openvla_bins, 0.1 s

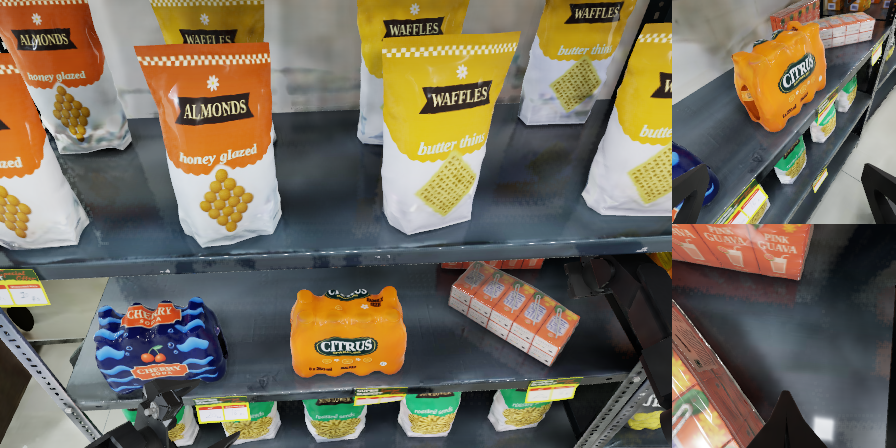R 485 124 998, -6 29 96, 99 -12 10, 0. L -181 273 709, 65 -22 73, 68 60 -42, 99. Camera 869, -2 -73 -68

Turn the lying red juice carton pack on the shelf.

127 132 127 127 128 128 0 128 128 128 128 128 128 255
